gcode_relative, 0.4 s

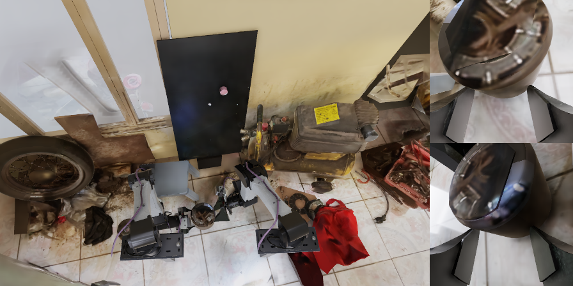R 189 5 57, -21 93 -29, 85 3 -52, 70. L 172 123 51, 18 -91 -36, -97 -10 -23, 72. Camera -112 34 1413, 46 -3 -89, -4 -100 1

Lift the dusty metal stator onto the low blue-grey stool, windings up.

T1 G91 G1 X0.5 Y0.4 Z0.7 A0.0 B-0.1 C0.1 S86.9
T2 G91 G1 X-0.1 Y-0.9 Z0.1 A-0.3 B-0.1 C0.1 S87.0
